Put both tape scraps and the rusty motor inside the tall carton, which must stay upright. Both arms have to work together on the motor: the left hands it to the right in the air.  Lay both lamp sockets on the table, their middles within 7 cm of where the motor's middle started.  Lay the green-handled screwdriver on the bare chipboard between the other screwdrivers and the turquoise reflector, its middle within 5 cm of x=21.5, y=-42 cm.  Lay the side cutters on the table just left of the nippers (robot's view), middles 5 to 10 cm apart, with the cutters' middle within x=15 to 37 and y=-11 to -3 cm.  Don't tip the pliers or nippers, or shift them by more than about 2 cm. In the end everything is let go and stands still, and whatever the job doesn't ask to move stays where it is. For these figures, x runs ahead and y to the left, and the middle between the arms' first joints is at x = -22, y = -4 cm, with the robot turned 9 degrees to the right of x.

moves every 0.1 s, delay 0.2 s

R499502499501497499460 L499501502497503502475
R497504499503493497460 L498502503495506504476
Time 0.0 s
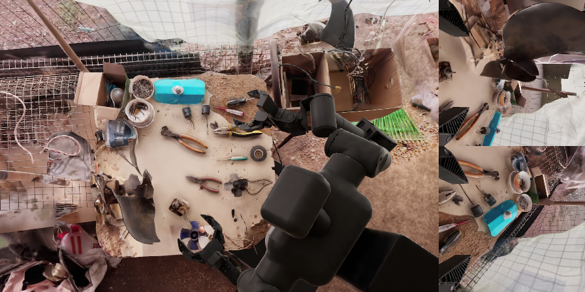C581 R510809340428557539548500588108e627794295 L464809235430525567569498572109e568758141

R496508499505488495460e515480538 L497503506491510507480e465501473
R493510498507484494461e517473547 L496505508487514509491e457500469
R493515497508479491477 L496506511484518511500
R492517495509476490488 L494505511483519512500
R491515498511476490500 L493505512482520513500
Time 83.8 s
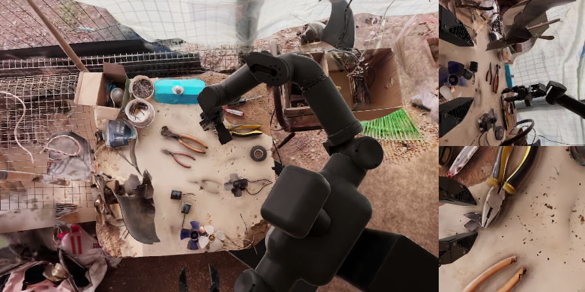C581 R486859332502600501412502453047e542730344 L475808202482522596597522513086e484725127

R500500500
R500500500
hold
hold
R501500499
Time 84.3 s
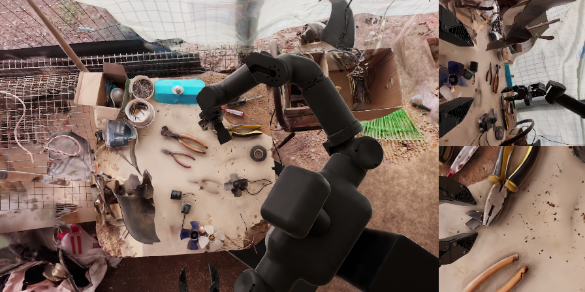C581 R485859332501600501412502452048e542730344 L475808202482522596597522513086e484725127

R501499499
R501499500500500500465
R500499500500500501465
R501500500500500500474
R502499502500501500482
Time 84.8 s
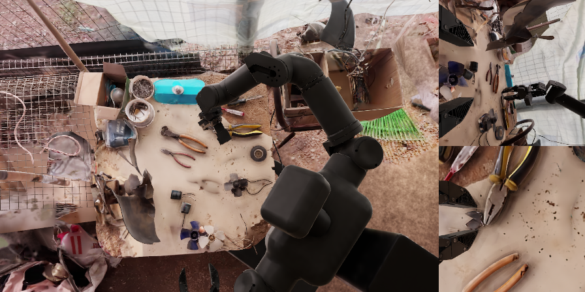C581 R485858331501600501412501452036e542730343 L475808202482522596597522513086e484725127

R501499503500501500482
R501499503500500500482
R501490502
R500482502
R498470502
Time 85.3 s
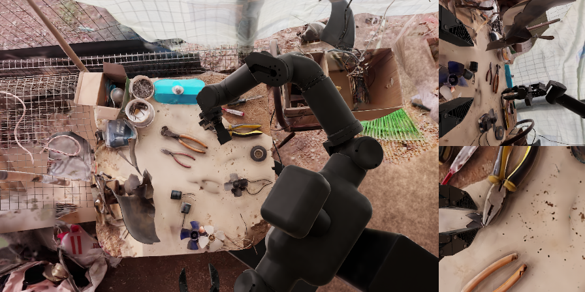C581 R486858331501600501412501452032e542729344 L475808202482522596597522513086e484725127

R498462501
R496473501
R496489501
R499498500
hold
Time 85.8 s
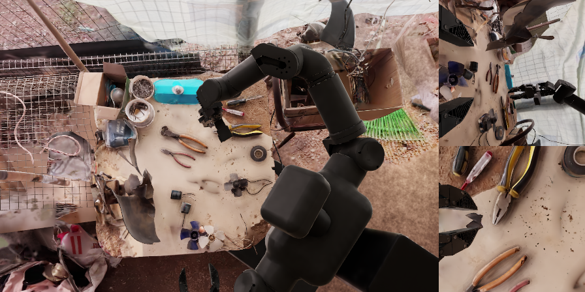C581 R486846332501600501412501452032e546721346 L475808202482522596597522513086e484725127

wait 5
R507495502501499499490
R513489504501497499490
R523482508502495498490
R531476510502494496490
R539469512502492495490
R544465515503490495490
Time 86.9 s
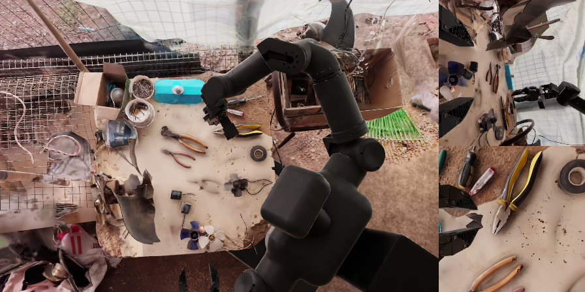C581 R493840333504600502415505448032e551715347 L475808202482522596597522513086e484725127

R549468517504490495490
R551472517504490495490
R555480517503490495490
R556485517503490495490
R560492517503491495490
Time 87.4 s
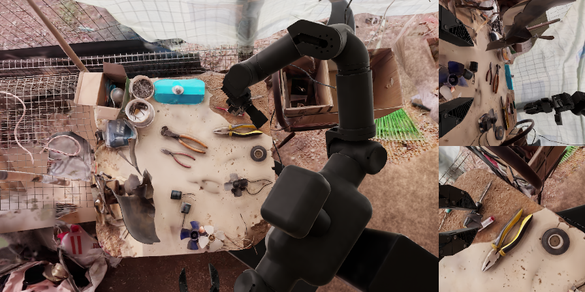C581 R518825341513599510427516433032e568703351 L475808202482522596597522513086e484725127

R560497517502491495490
R562500517502490494490
R561500518503490494490
R561499516503491494490
R561499516503491495490
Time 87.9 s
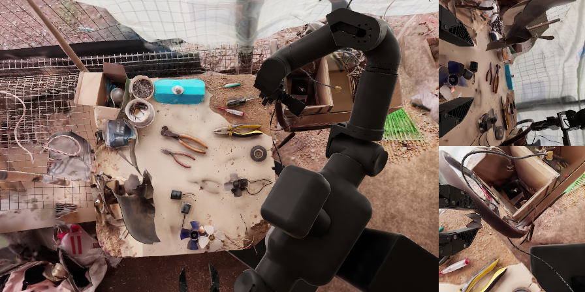C581 R549823351520596519444527422032e590700352 L475808202482522596597522513086e484725127

R551513515502492496490
R542526513501494496490e515510501
R528540511500497497490e501522508
R516549510
R511554509
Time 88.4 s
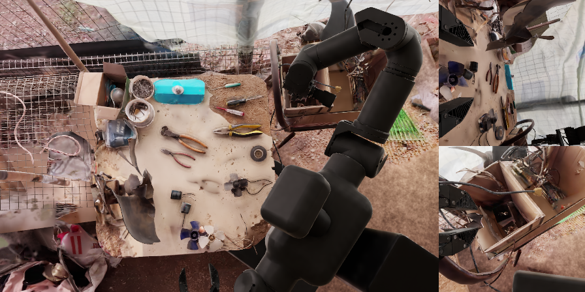C581 R574830360524593527459535416032e605704352 L475808202482522596597522513086e484725127

R512554509
R514551509
R515548508
R516545509
R516544509
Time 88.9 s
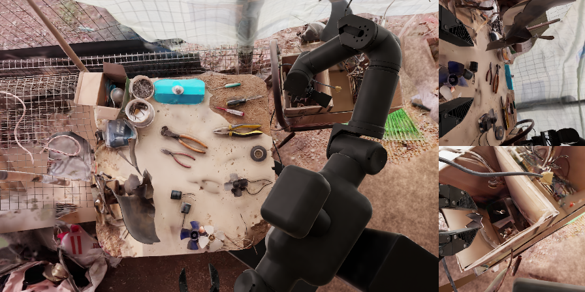C581 R578855367524593527458535416032e599720357 L475808202482522596597522513086e484725127

R516541511
R516539513501500499490
R514537515502500500490
R513536515501500501490
R511532516502500501490
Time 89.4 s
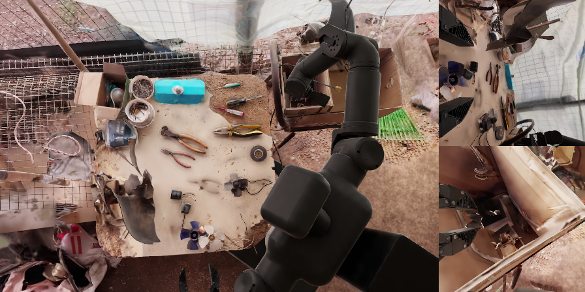C581 R584876374524593528457536417032e590733359 L475808202482522596597522513086e484725127

R510529516
R507527515502500501490
R505525517503500502490
R506524515502500501490
R505523516502501501490
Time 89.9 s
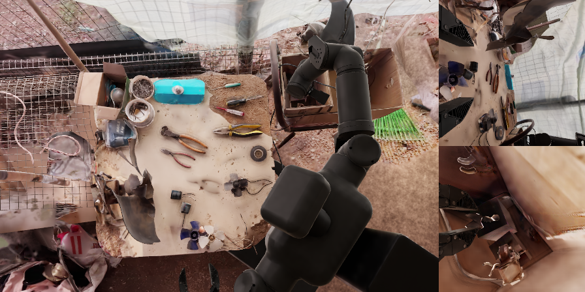C581 R587891384521593531455538419032e585746357 L475808202482522596597522513086e484725127

R503520513502500501490
R504517510502500501490
R502510504501500500514
R501504500500500500514
R499502498500499500511
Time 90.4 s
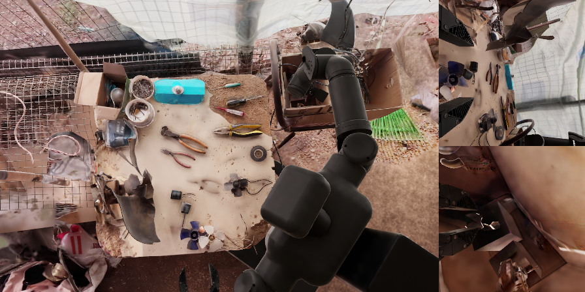C581 R589900392519592535453540421032e582755354 L475808202482522596597522513086e484725127

R500501498500499500505
R500501497
R500501498
hold
hold
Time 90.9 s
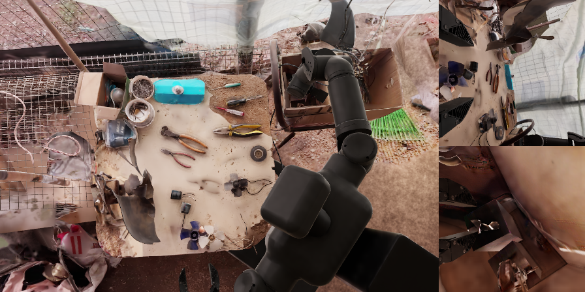C581 R589900392519592535453540421044e582756354 L475808202482522596597522513086e484725127

hold
hold
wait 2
R500495495499500499500
R499489490
R497480485497500499500
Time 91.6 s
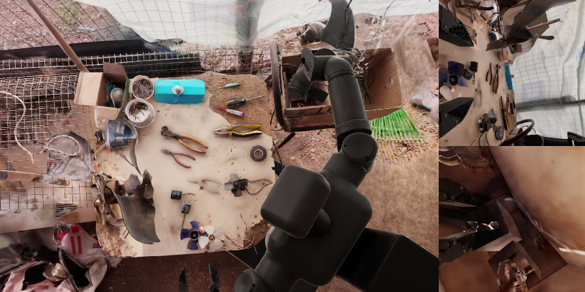C581 R589900391519592535454540421044e582755354 L475808202482522596597522513086e484725127

R497474480496499498500
R494469480497499498500
R492467479497500498500
R489463479497500499500
R487460479497499499500
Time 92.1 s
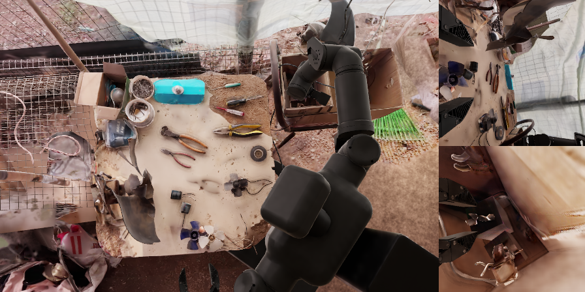C581 R589889381523593530457537418044e585744357 L475808202482522596597522513086e484725127

R485457480
R483455482499500500500
R482452484e515464498
R480449487
R482446488
